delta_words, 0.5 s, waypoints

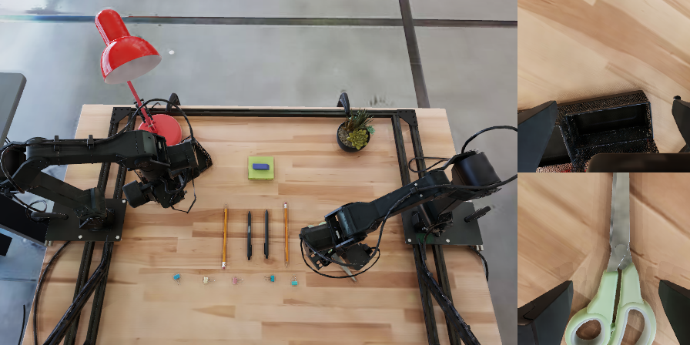R 201 997 228, 0 100 0, -80 0 -60, 59. L -244 917 363, 1 100 1, -87 1 -49, 79. Camera 1029, 0 91 41, 100 0 0

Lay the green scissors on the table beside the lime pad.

R left 3 down 17 near 3 cw 3 close 16 L near 1 tipaway 0 open 1
